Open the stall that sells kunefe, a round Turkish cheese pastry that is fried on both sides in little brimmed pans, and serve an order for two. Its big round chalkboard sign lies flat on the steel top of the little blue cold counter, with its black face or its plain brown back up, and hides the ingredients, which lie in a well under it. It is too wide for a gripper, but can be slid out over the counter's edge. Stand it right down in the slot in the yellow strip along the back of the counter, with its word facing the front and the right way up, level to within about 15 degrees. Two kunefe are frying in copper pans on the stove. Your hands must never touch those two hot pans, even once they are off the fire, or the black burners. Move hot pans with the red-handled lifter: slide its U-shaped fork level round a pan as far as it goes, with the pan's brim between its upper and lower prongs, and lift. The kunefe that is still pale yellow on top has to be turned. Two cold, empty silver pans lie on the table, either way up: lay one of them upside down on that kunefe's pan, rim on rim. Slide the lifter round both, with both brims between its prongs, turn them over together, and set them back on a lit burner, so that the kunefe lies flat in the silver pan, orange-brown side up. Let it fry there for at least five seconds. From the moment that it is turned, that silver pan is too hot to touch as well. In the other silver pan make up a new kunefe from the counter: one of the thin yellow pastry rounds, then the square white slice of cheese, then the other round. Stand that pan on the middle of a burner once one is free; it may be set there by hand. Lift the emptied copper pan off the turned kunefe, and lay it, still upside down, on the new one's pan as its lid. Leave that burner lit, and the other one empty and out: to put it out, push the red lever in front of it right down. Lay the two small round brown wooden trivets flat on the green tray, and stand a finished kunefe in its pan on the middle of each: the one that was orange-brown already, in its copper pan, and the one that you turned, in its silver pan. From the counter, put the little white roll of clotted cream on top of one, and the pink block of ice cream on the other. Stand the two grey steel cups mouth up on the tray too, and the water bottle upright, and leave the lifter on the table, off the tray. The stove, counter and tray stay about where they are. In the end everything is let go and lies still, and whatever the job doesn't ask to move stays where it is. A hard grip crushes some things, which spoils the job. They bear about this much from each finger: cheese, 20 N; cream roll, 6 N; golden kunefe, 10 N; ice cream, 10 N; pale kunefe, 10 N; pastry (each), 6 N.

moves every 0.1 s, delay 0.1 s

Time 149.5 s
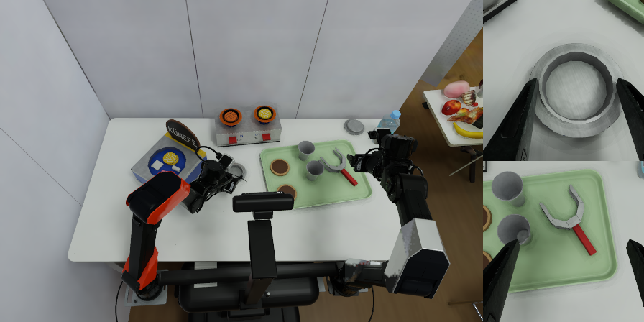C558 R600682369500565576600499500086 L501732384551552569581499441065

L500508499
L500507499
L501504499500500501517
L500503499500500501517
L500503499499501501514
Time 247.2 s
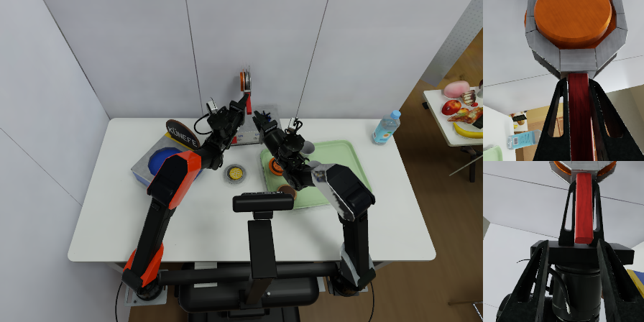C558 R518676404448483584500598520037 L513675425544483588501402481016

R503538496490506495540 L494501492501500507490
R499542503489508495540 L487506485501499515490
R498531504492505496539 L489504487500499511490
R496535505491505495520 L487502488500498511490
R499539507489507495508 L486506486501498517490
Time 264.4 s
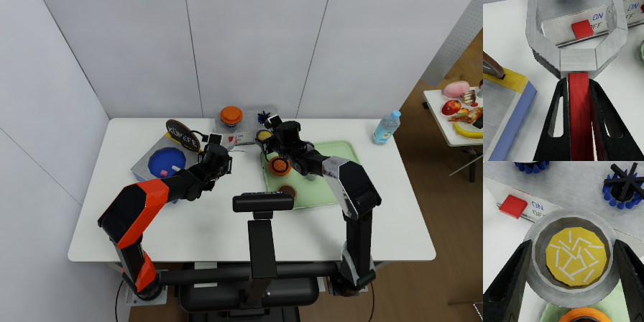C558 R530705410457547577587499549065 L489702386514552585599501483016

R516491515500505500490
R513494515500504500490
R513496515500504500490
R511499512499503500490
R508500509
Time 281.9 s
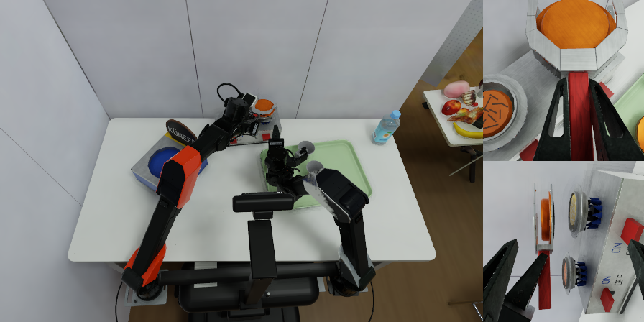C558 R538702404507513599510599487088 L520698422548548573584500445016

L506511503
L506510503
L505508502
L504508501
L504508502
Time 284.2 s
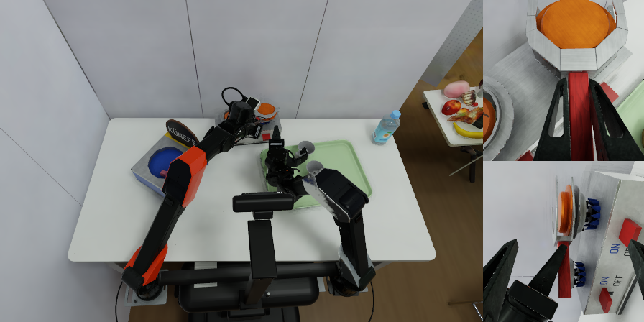C558 R538702404507513599510599486088 L522705423548550572583500444016

L500503500
L499504499
L498503498
L498501497
L498499498
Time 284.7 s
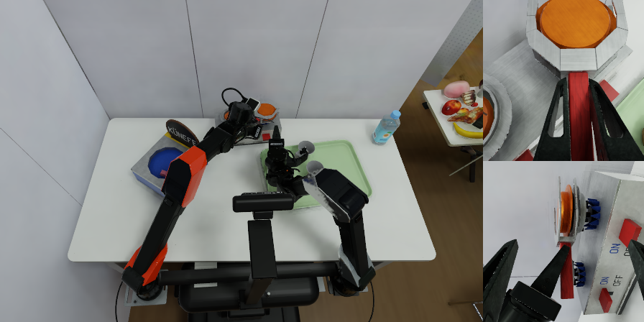C558 R538702404507513599510599486088 L522706423548551571583500444016

L499498499
hold
hold
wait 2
L497500497
L496500494
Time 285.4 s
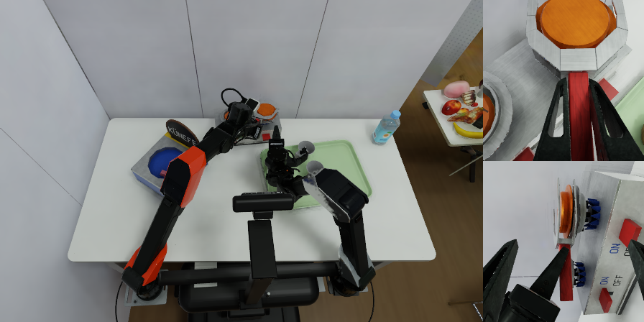C558 R538702404507513599510599486088 L521706422548550572583500444016

L494499493
L495498493
L497498496
L497498496
L497500495
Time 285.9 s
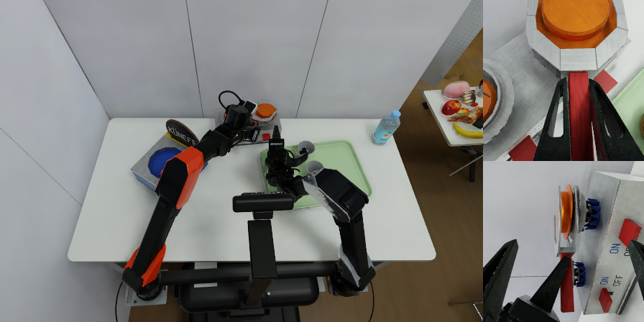C558 R538702404507513599510599486088 L520706420548550572583500444016

L496500495
L497499496
L498499497
L498499498
hold
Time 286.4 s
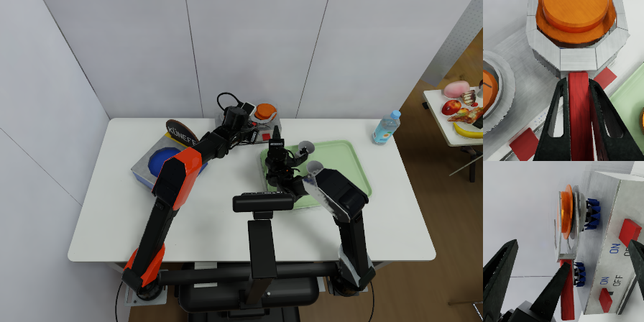C558 R538702404507513599510599486088 L518706418548550572583500444016

hold
hold
hold
R511496493497497493500 L499501498
R522493487494493486500 L497501496
R531487483493492483500 L496501494
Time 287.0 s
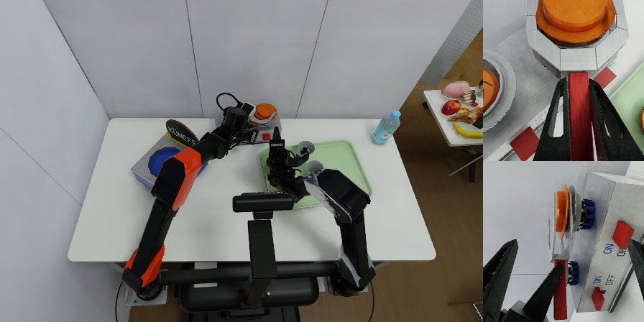C558 R541702402504517598521596483088 L518706417548550572583500444016

R531485482494493484500 L496500494
R530487481494492484500 L495499493
R530488481493492484500 L494499492
R531488482493492484500 L494498491
R530486482494492484500 L494498491
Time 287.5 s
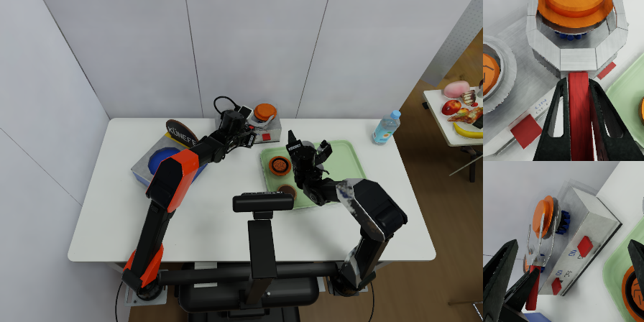C558 R556697395496529596552583478088 L515707414548550572583500445016

R530487482494492484500 L494498491
R530487481494492484500 L493499490
R530487482494493484500 L492498488
R530486482494493484500 L490498485
R529485483494492484500 L488495483
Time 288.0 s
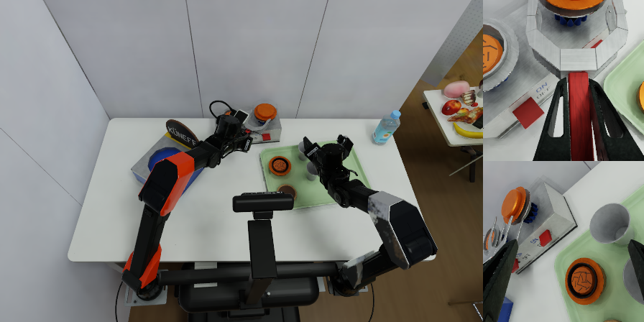C558 R570694386493542590577560478088 L512707409548550572583500445016

R530485483494492484500 L487493481
R530485483494493484500 L485488480500499500490
R530486483494493484500 L483484479500497500490
R529486483494492484500 L478485481500490500490
R530486483494492484500 L475489483500485500490
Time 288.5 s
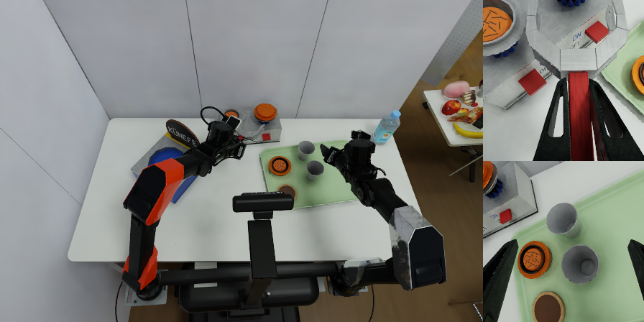C558 R584689378493555583594531487088 L504702400544551574587499450016

R530486483494493484500 L474499484500483500490
R530486483494493484500 L474505485500482500490
R528487484495493485500 L477512488500484501490
R524489487496495487500 L483514492500488501490
R519491489496496490500 L488513495500491501490
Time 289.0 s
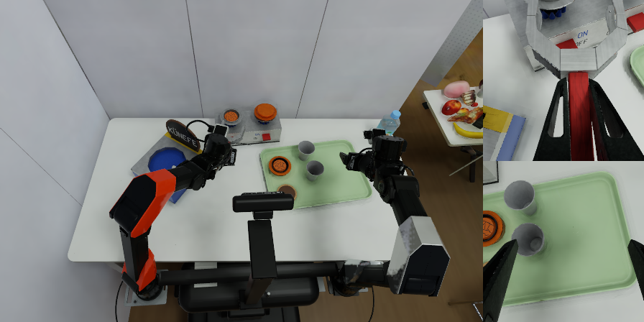C558 R598684371500564577600503498088 L493705394521551584597499476016

R509494494498497496500 L493511503500494501490
R503497499 L498509508500496500490
L499507508500497500490
L499507508
L499505510
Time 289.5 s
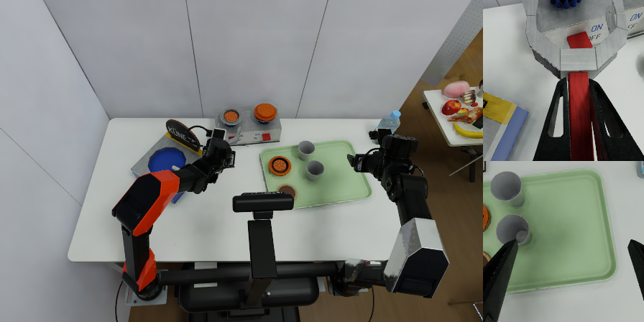C558 R601682370500565576600500500088 L492708395516551585598499481016

L499504510
L499504508
L499505508
L500504508
L499504507
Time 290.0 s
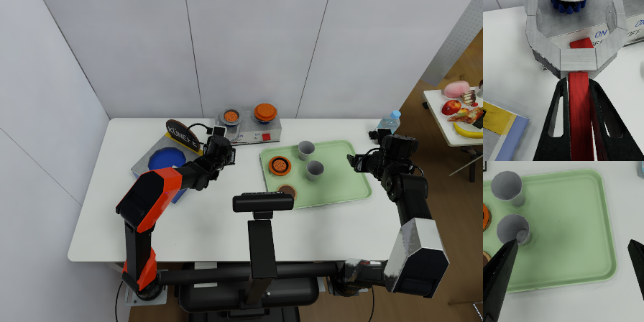C558 R601682370500565576600500501088 L492709399515550585599499483016

L499503505
L499503505
L499502504
L498503502
L498503502
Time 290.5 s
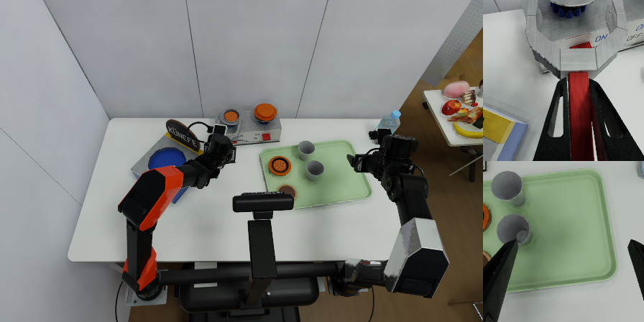C558 R600682370500565576600500501088 L492709400516550585599499483016

L498503502
L498503502
L499503501
hold
hold
hold
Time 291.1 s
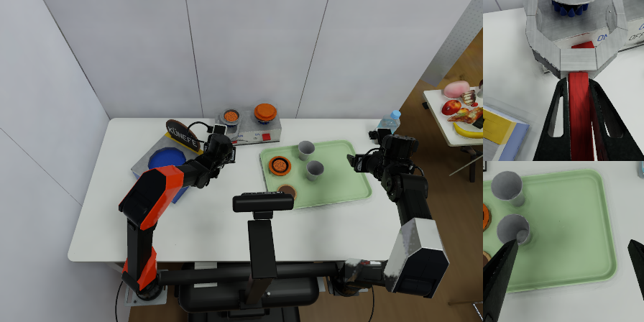C558 R600682370500565576600500501088 L492709400515551585599499483016

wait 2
L500500503
L501501507
L501502510
L502503510
L502502511
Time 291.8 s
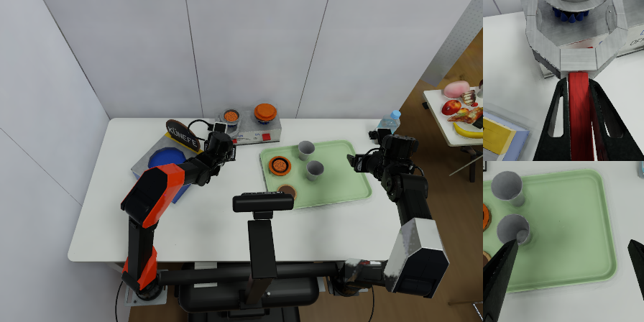C558 R600682370500565576600500501088 L492710403515550585599499483016

L503501513
L502501514
L503502514
L503502514
L503501514
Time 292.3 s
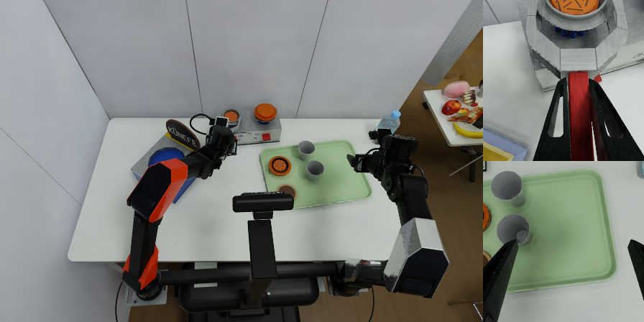C558 R600682370500565576600500501088 L493710409515551585599499483016

L502501513
L502500512
L502500511
L502499511
L502499511
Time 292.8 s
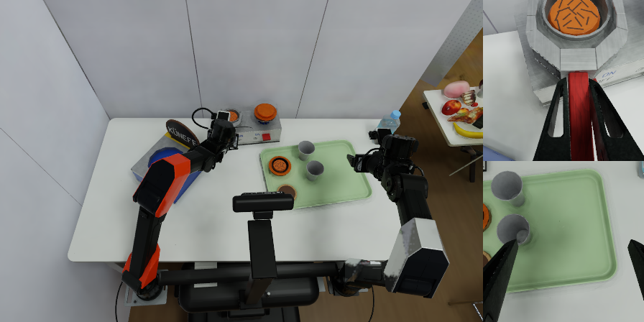C558 R600682370500565576600500501088 L494709415515551585599499483016

L502499511
L502496507
L501494503
L501490500
L500487500
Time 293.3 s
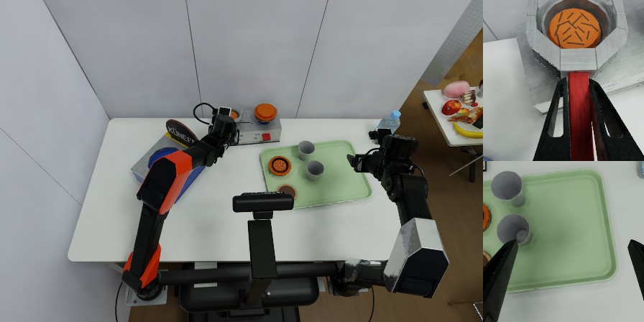C558 R600682370500565576600500501088 L494708418514552584599500483016

L500482500
L500479500
L501482500
L501487500
L500492500
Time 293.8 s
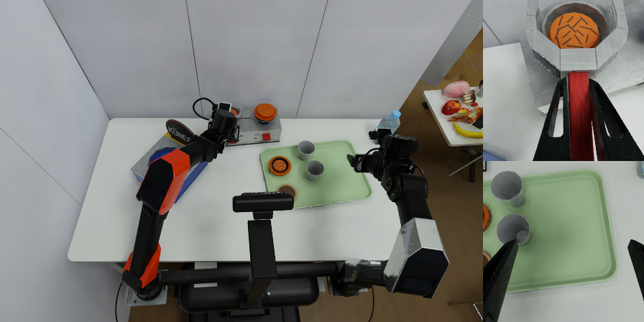C558 R600682370500565576600500501088 L494704418514552584599500483016

L500494500
L501494500
L501495500
L501495500
L501497500
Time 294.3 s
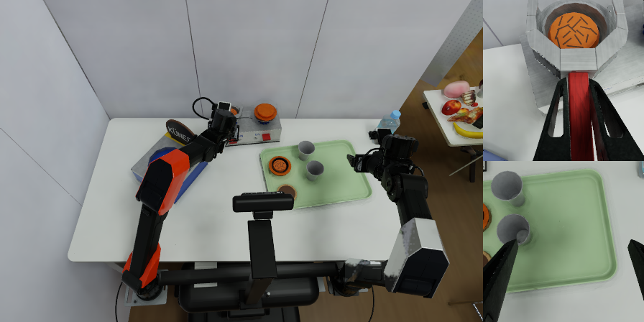C558 R600682370500565576600500501088 L494703418514552584599500483016

hold
hold
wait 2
L507504487500504500490
L515508475500509500490
L521510465499513501490
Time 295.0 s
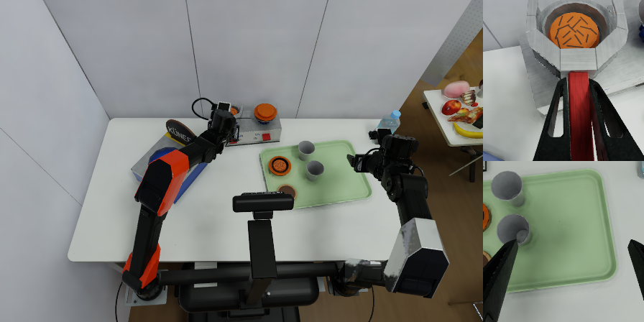C558 R600682370500565576600500501088 L496704414519551584598499479016

L516506474499509500490
L514504475500509500490
L516506472501511500490
L520509466500512500490
L515507474499509500490
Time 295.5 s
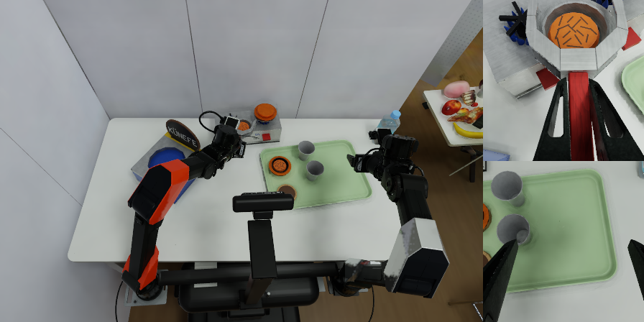C558 R600682370500565576600500501088 L505708401533551579592499461016

L515506475500509500490
L516506471500510500490
L520509465500513500490
L516507474500510500490
L514507476500509500490
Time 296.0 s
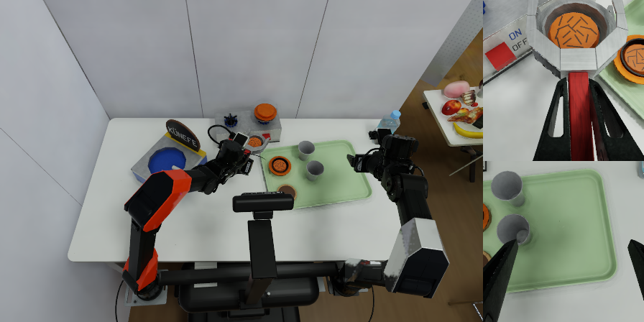C558 R600682370500565576600500501088 L513711388546551572585499447016

L516508472500510500490
L520510465500513501490
L515508474500509501490
L514507475499509500490
L517508471500511500490
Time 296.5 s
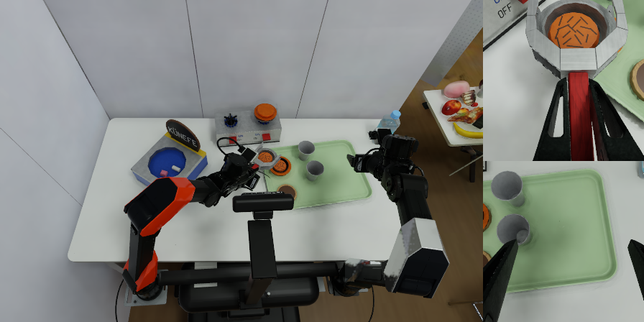C558 R600682370500565576600500501088 L521714377557551565575499434016

L520510465500513500490
L515508474499509500490
L513508477499508501490
L514508477500509500490
L515510474500510500490
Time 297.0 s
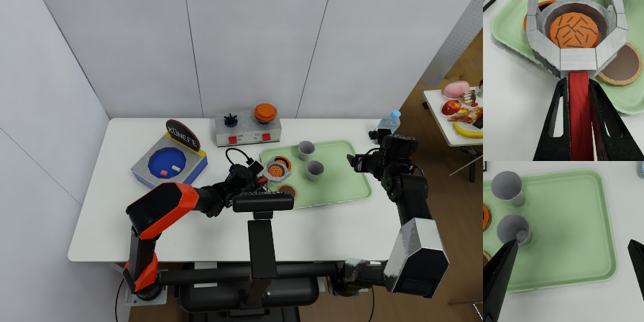C558 R600682370500565576600500501088 L529717364567551554563499423016

L511511479500507501490
L508510484499505501490
L507509487499505501490
L506509490500504501490
L505509491500503501490
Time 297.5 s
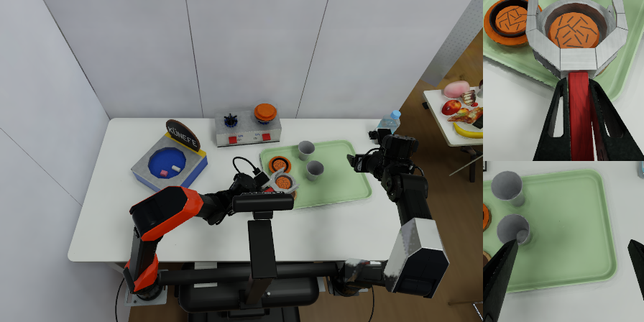C558 R600682370500565576600500501088 L533720357572550548556499417016

L505509492499503501490
L504509492499503501490
L503508494
L502508496
L502509497
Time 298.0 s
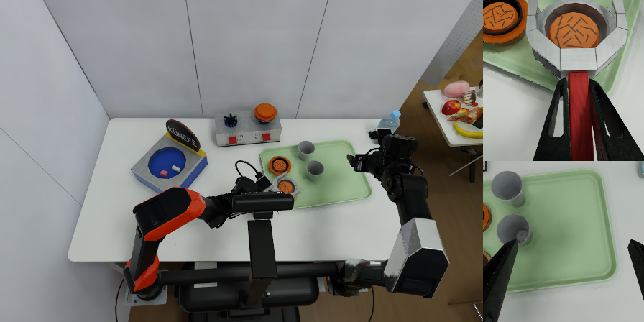C558 R600682370500565576600500501088 L534722355573551546554499416016

L501508498
L501506498
L501504498
L501503498
L501503498
L501503498
L501503498
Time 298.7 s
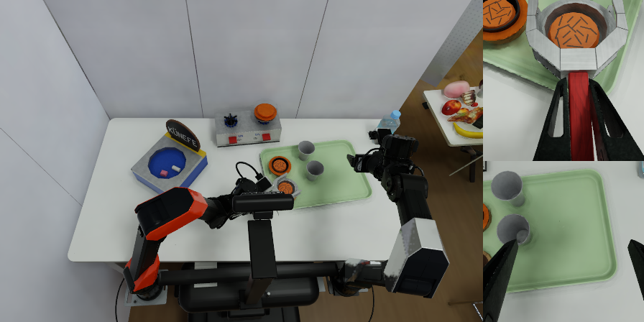C558 R600682370500565576600500501088 L534723355573551546554499416016

L500502499
hold
hold
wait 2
L503507502
L506512504
